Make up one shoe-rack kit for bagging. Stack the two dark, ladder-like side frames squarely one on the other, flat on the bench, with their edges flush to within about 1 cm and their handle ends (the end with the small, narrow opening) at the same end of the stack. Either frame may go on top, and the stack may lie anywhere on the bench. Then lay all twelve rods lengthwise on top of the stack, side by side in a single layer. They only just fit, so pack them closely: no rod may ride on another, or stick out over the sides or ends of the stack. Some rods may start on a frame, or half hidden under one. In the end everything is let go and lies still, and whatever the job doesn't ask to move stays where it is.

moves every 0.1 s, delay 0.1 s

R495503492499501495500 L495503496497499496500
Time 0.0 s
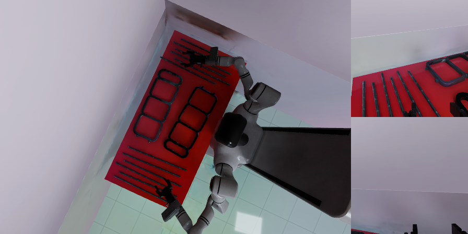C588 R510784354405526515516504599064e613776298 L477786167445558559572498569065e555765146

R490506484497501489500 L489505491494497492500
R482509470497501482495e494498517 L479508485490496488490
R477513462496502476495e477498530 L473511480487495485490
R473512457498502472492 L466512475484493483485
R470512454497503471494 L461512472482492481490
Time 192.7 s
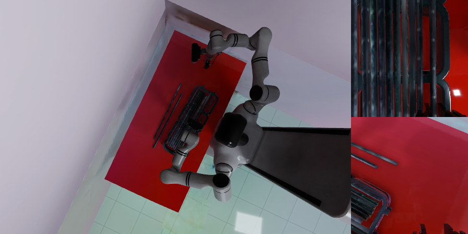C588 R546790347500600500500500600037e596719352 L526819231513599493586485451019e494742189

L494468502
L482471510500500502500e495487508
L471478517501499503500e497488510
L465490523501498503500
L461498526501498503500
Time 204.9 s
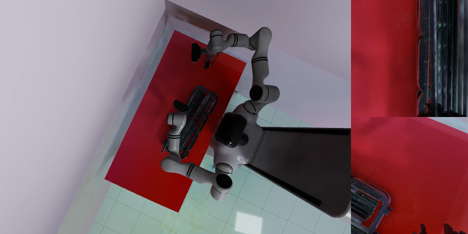C588 R546790347500600500500500600037e596719352 L506807256507600496588491452012e496735208

L549502487497501494490
L550502487497502494490
L550502487497502494490
L549505487497501495490
L548509487497501495490e508508506
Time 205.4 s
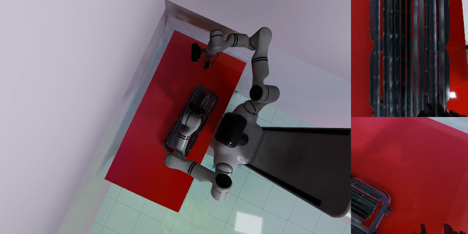C588 R546790347500600500500500600037e596719352 L532808250517598491586481452012e501742211

L538514490498501496490e505506503
L526517494
L513511497
L505503498
hold
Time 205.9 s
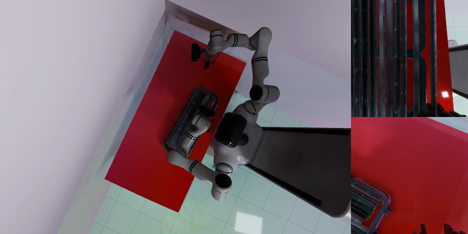C588 R546790347500600500500500600037e596719352 L546814246520597488584477451012e504746212

hold
L501508499
L501515499
L501514499
L501509500
L499505501e495492500
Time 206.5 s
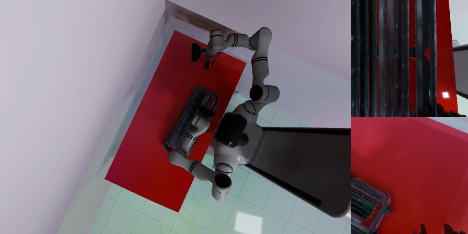C588 R546790347500600500500500600037e596719352 L546819246520597488584477452012e504748211

L498503501e493489501
L494500503
L495499503
L495499503
L495499503
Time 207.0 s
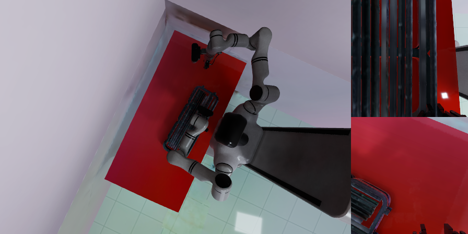C588 R546790347500600500500500600037e596719352 L545820247521597488584476452012e503746211

L495499503e495490502
L496499503e495489503
L496499502500501500514
L498500501500501500507
hold
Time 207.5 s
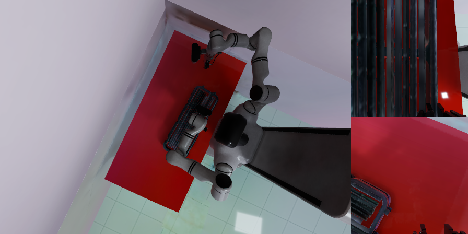C588 R546790347500600500500500600037e596719352 L544820248522597488584475452017e501743211

hold
hold
hold
L499495500
L499490500
L500488500
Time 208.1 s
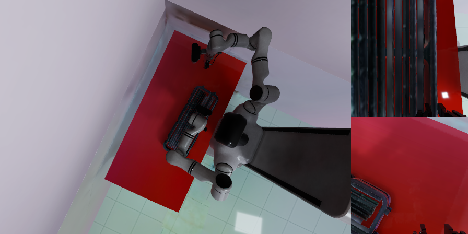C588 R546790347500600500500500600037e596719352 L543819248521597488584476452019e501743212

L501489499
L508493495
L514498491
L515501491
L512502493e500499501
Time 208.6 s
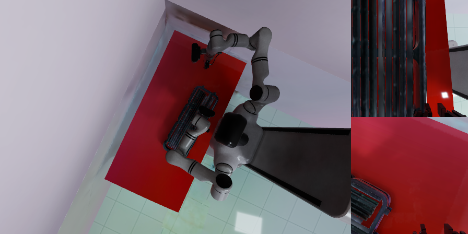C588 R546790347500600500500500600037e596719352 L547815246521597488584476451019e501741212

L507502495e499498500
hold
hold
hold
L499504500
L500508500
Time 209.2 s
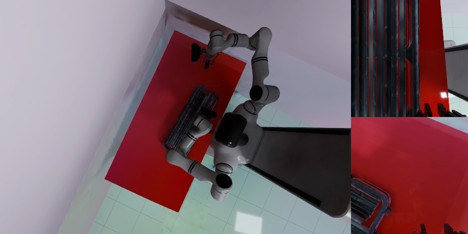C588 R546790347500600500500500600037e596719352 L549816244521597488584476451019e501741212

L499508501
L500507500
L498505501
L497502501
L497501502e497494500
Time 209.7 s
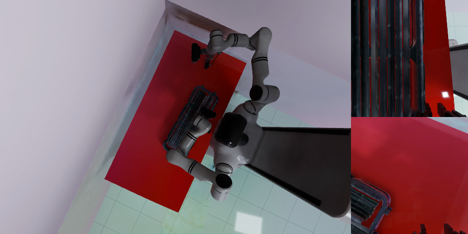C588 R546790347500600500500500600037e596719352 L548819245520597488584476451019e501742212

L496500502e496493501
L495500503
L495500503
L497500502
L497499502
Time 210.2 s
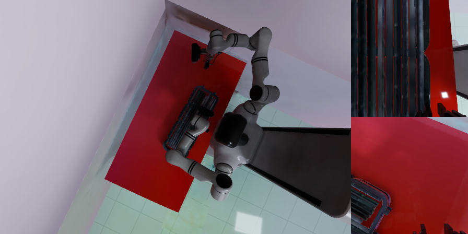C588 R546790347500600500500500600037e596719352 L546819246521597488584476452019e500740212

L497499502
L498500502
L500498501
L501496500
L500488500
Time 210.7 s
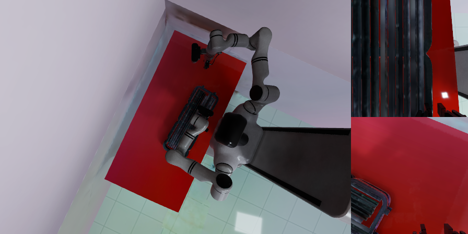C588 R546790347500600500500500600037e596719352 L545819247521597488584476452019e500739212

L497481501
L493471500
L490462497
L480463488500500501500
L471467478501500502500
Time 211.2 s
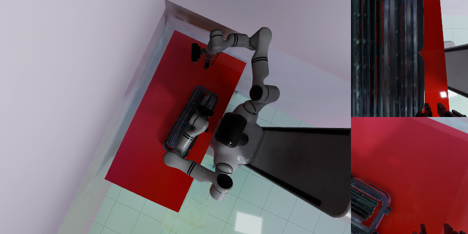C588 R546790347500600500500500600037e596719352 L542805246521597488584476451019e497733211

L464480469501500503504
L461491463501499503500
L461494460501498503506
L461494460501498503500
L461495460501498503505
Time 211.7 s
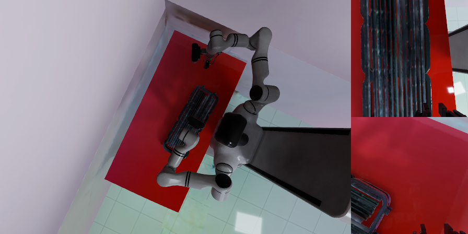C588 R546790347500600500500500600037e596719352 L524796230515598491584482449024e489726191

L462495460501497503500
L462495459501497503505
L462495458501498503500
L462495457501497503505e515496449
L463495458501497503500e519496453
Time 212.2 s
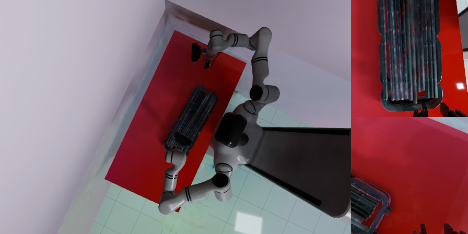C588 R546790347500600500500500600037e596719352 L504792211509599495585490448030e491721164

L463496457501497503505
L463496458501497503500
L463496457501496503505
L464495458501497503500
L470496463500497502500
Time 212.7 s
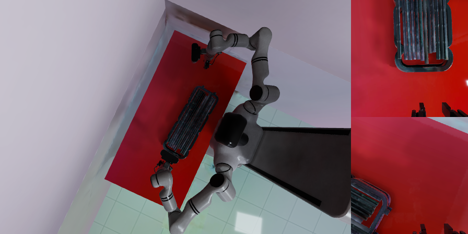C588 R546790347500600500500500600037e596719352 L483789191503600499585497448037e501717145

L476498470500497502500
L488500483
L498501493
L502501498
L502501498
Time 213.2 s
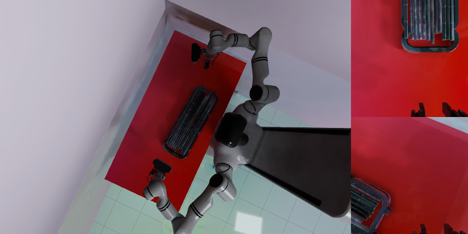C588 R546790347500600500500500600037e596719352 L475788182500600500586500450038e505715140

L502501498
L502501497
L501501498
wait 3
L503505512
L506508524
L508510541
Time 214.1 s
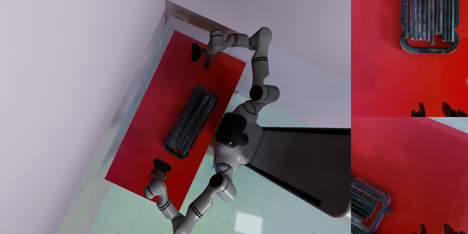C588 R546790347500600500500500600037e596719352 L477790184501600499588499452038e503717142

L508512550
L509513554501503501500
L509513554501503501500
L510513553501503500500
L510513553
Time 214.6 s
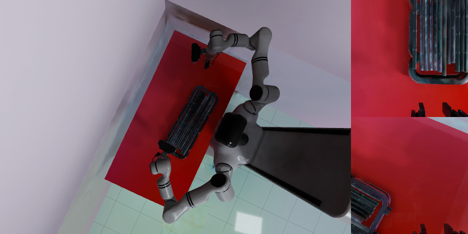C588 R546790347500600500500500600037e596719352 L482797207501600499587498452038e494724158

L511513554e490520548
L511513554e494519550
L513513553
L512513553
L512513554
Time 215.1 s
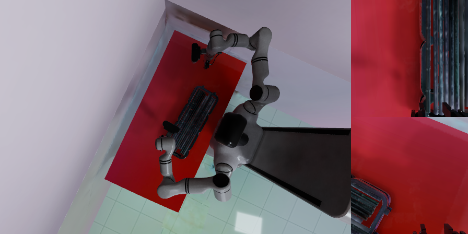C588 R546790347500600500500500600037e596719352 L488805232502600499587498451038e490732182

L512513553
L512513553
L512513551
L509517534
L506521518
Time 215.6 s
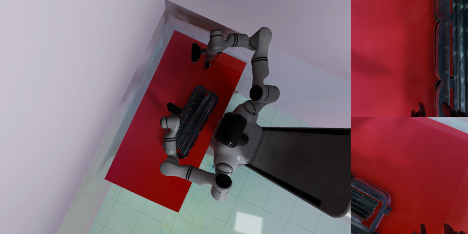C588 R546790347500600500500500600037e596719352 L493814256502600499587498451038e494735204

L502516506
L502508503
L501504500
L503502498e502507498
L504501498e502507498
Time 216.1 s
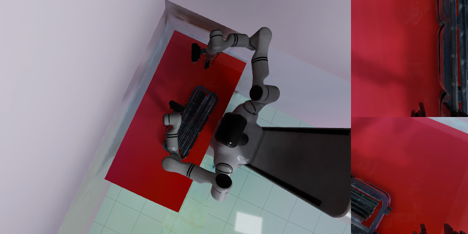C588 R546790347500600500500500600037e596719352 L494819259501600500586499450038e496738207

L505501498
L503500498
L502500498
L502500498
L501500498
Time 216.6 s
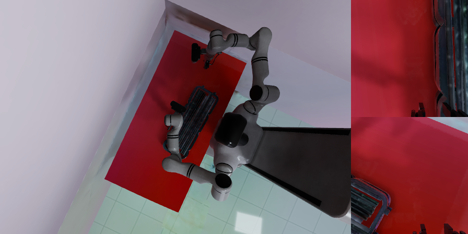C588 R546790347500600500500500600037e596719352 L496819258501600500586499449038e497740206

L498498499
L496496500
L496487502
L496480503
L495468499
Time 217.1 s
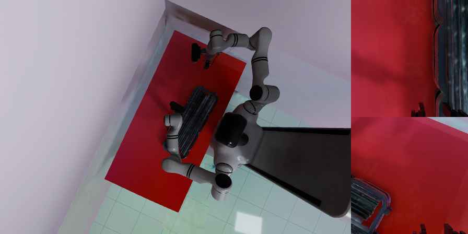C588 R546790347500600500500500600037e596719352 L496817257502600499587498450038e496738205

L494459493
L490461479
L487467466
L485480453
L484488448
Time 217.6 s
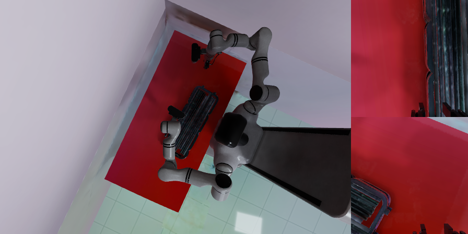C588 R546790347500600500500500600037e596719352 L492800247501600500586499449038e491731197

L485492445
L485492446
L485492445
L486491446
L486491445
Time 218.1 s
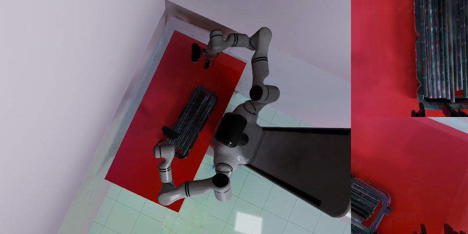C588 R546790347500600500500500600037e596719352 L485795221501600500586499449038e491729172

L486492445
L487492445
L487492446e521482456
L489493454e520483465
L490493462
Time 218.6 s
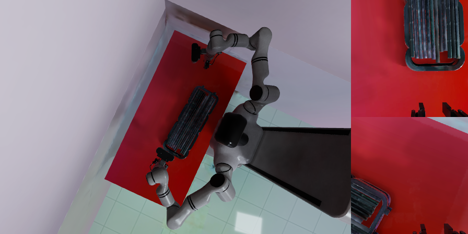C588 R546790347500600500500500600037e596719352 L478790194501600500586499448038e498723150

L495496480
L499499493
hold
hold
hold
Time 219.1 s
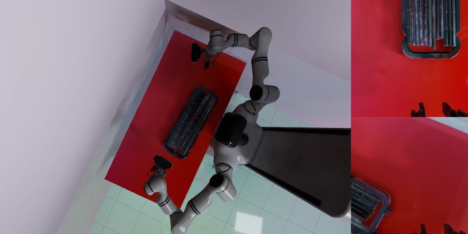C588 R546790347500600500500500600037e596719352 L477789186501600499586499450038e502721144

hold
hold
hold
hold
hold
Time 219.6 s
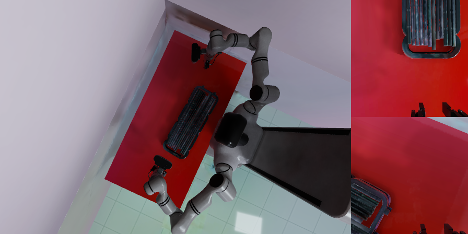C588 R546790347500600500500500600037e596719352 L476789187501600500586499450038e502721144

hold
hold
hold
hold
hold
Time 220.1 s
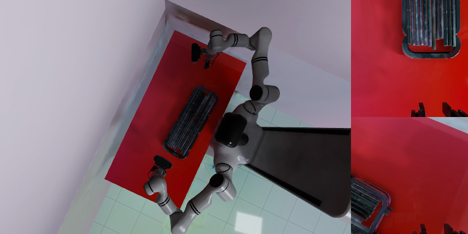C588 R546790347500600500500500600037e596719352 L476789187501600500586499450038e502721144

done
